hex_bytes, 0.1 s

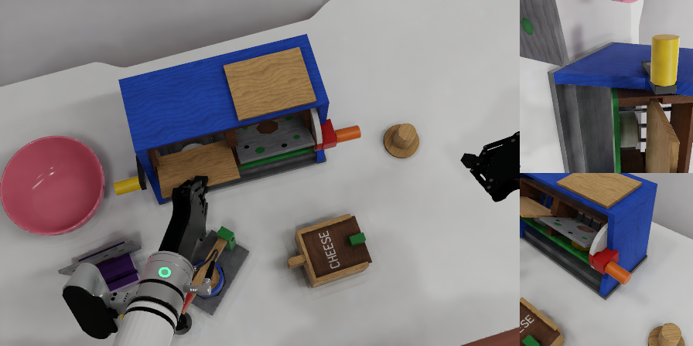R 269 774 252, -57 74 36, 54 0 84, 0. L -78 811 232, 19 48 86, -15 -85 51, 5. Camera 947, 0 96 29, 100 0 0

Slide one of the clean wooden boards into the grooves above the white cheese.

800800800800800800FFF810800822800800800FFF
